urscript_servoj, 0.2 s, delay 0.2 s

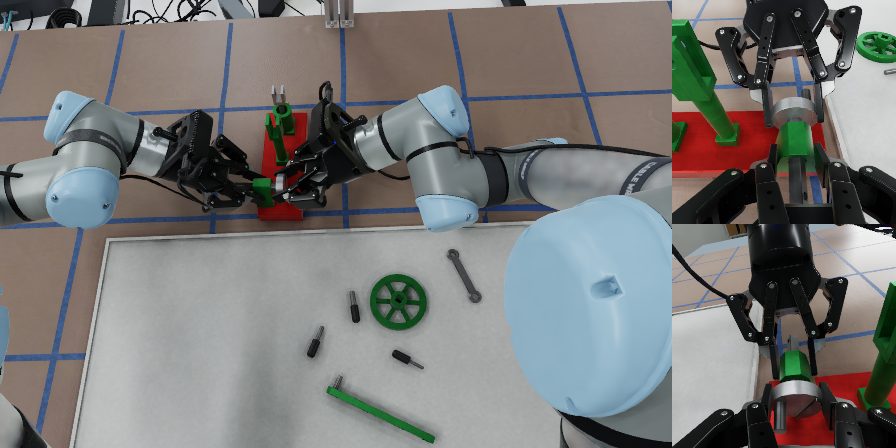R joints 101 -49 100 -154 -34 -65, 573 107 68, -4 83 -55, 99 -5 -15, 47. L joints -80 -118 -109 -55 44 109, 574 148 59, -3 -74 -67, -100 5 0, 38. Camera 176 -4 792, 41 2 -91, -2 -100 -4
servoj([1.7715, -0.8554, 1.7467, -2.6880, -0.6018, -1.1347]) # right
rq_move(120) # right
servoj([-1.3918, -2.0668, -1.9068, -0.9581, 0.7664, 1.8954]) # left
rq_move(146) # left

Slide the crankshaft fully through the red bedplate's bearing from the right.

servoj([1.7805, -0.8479, 1.7354, -2.6995, -0.6055, -1.1187]) # right
rq_move(237) # right
rq_move(255) # left
